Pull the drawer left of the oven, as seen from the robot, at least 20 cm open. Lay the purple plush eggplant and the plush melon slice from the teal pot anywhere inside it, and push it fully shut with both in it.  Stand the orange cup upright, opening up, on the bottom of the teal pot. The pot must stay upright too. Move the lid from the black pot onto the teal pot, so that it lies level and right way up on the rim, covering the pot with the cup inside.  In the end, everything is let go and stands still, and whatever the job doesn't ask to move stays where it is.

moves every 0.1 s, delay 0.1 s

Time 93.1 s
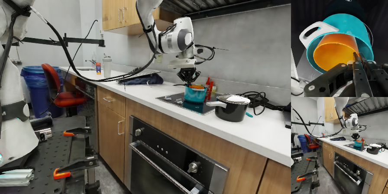C515 R561538453531592522423511563005e463433364

R504502504
R504502504
R504503503
R503503502
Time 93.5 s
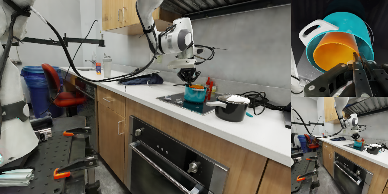C515 R562538454532592523423512562005e464433364

R502501501
hold
R501498501
R501499500
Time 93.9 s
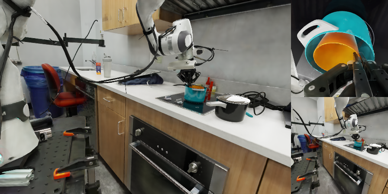C515 R562539454533591523423512562005e464434364

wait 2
R501499500500500500514
R501499500500500500508
R500500500500500500507
hold
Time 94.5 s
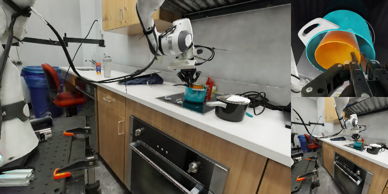C515 R563538455533591523423512562015e464434364

hold
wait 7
R500489500
R500478500
R500469498500503501500
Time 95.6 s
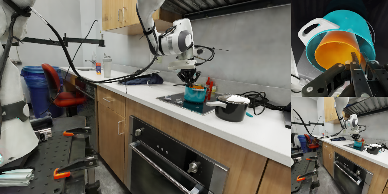C515 R563538455534591524423512562012e464434364

R498463495500507501500
R500465484500514503519
R501469475501520504519
R504477463501523504517
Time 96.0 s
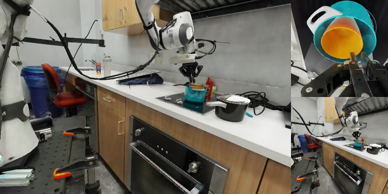C515 R565530454536590522428512568019e462431364

R507484454501525504508
R502491462500519504500
R501494460501519504500
R500495459501520504500
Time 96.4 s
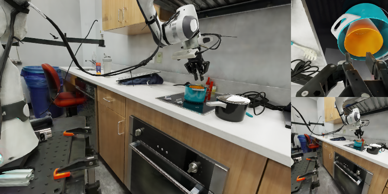C515 R570526444539590516445510583032e460428362

R498495464501517504500
R499493460501518504500
R500492458501520504500
R497493465501517504500
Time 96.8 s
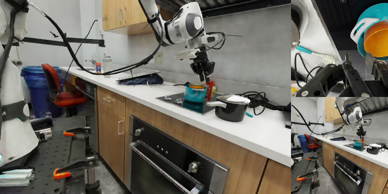C515 R574525434541591511460507591032e459427361

R498492463501518504500
R499492460501521504500
R497493467501517504500
R498493464501518503500
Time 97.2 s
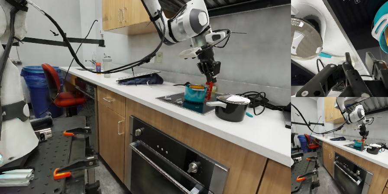C515 R578524423541591504478505597032e458425359

R499493461502520504500
R497494467502516504500
R498494465502517504500
R498494466502517504500
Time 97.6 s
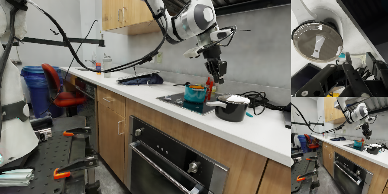C515 R581523413541591499495504600032e458425358

R498495468502517504500
R499496472502516504500
R498497477502514503500
R498498481502512503500
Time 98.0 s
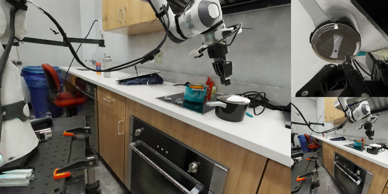C515 R583523403540591494511502599032e457424357

R497499485501510503500
R497499488501508504500
R497499491501507504500
R498500492501507503500
